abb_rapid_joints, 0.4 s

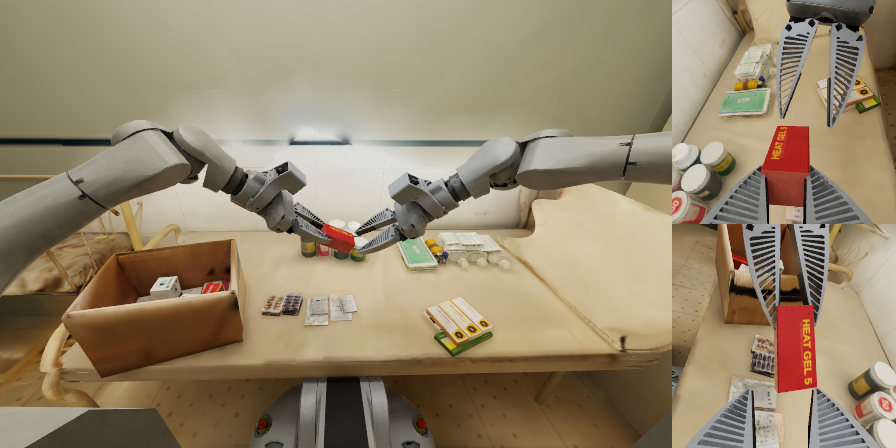R joints 26 -68 -118 -111 49 -8 39, 300 -46 279, 26 71 -65, 93 0 37, 51. L joints 35 61 36 -122 -31 48 -53, 305 50 299, 35 -66 -66, -93 -19 -31, 34. Base. Camera -243 23 604, 89 0 -45, 0 -100 0
T_ROB_R: MoveAbsJ [26.1,-67.6,-117.7,-111.0,48.7,-7.7,38.6], vmax, fine, tool0;
T_ROB_R: g_MoveTo 51.5;
T_ROB_L: MoveAbsJ [34.7,60.9,36.1,-121.8,-31.0,47.7,-53.0], vmax, fine, tool0;
T_ROB_L: g_MoveTo 34.1;
Set_base [0.0,0.0,0.0];

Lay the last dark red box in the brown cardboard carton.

T_ROB_R: MoveAbsJ [30.6,-74.2,-117.7,-112.8,47.7,-8.0,45.0], vmax, fine, tool0;
T_ROB_R: g_MoveTo 54.1;
T_ROB_L: MoveAbsJ [31.9,60.3,25.8,-128.9,-50.9,78.6,-35.8], vmax, fine, tool0;
T_ROB_L: g_MoveTo 31.1;
